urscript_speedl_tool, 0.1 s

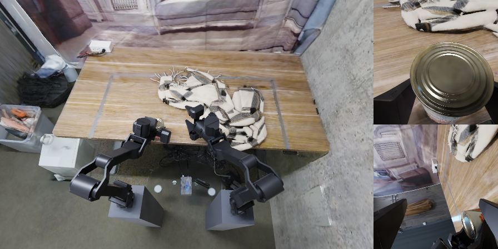R 1 763 493, -59 20 79, 1 97 -24, 86. L -148 865 488, 28 57 77, 94 0 -34, 62. Camera 942, 0 87 50, 100 0 0

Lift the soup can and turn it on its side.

speedl(in_tool([0.000, 0.000, 0.000, 0.00, 0.00, 0.00]), a=5) # right
rq_move(0) # right
speedl(in_tool([0.028, 0.007, -0.005, -0.19, 0.02, -0.50]), a=5) # left
rq_move(192) # left
